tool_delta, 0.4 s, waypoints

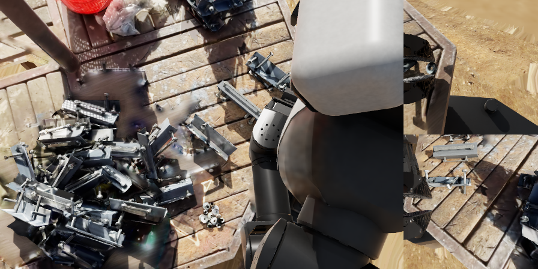R 267 1047 505, -26 86 -43, 54 50 68, 18. L 290 1145 315, 38 81 44, -31 56 -77, 21. Camera 1165, 0 99 17, 100 0 0

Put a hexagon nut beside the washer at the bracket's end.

R500500500500500500501 L499499500500500500514
